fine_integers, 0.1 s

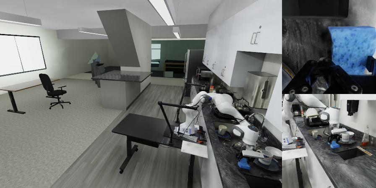R 455 -517 194, 0 1 -100, -100 -7 0, 60. Camera -16 -1718 1137, -34 88 -32, 93 36 0
45522,-51686,19407,-22882,21440,50,5963

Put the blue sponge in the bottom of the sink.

45673,-51950,19557,-22931,21423,48,1991
